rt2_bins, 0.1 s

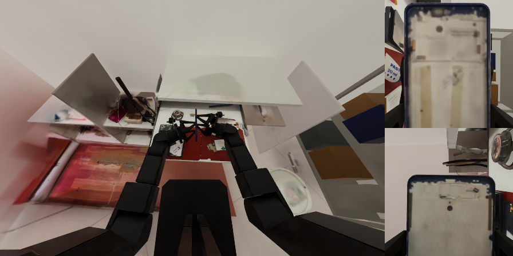R 530 -8 119, 42 91 0, -2 0 -100, 77. L 489 14 120, 42 -91 -1, 3 0 100, 76. Base. Camera 217 23 593, 50 0 -87, 0 -100 0

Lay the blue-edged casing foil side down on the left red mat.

0 128 128 129 128 128 128 19 128 128 128 128 128 128 164 128 128 128
